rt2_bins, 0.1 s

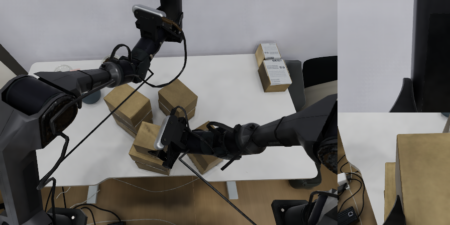R 219 48 197, 28 75 -60, 94 -35 1, 66. L 547 -7 372, 87 -49 8, -49 -87 0, 62. Camera -1 3 770, 48 1 -88, -3 -100 -3

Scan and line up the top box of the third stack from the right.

0 132 119 132 120 120 127 138 128 128 128 128 128 128 141
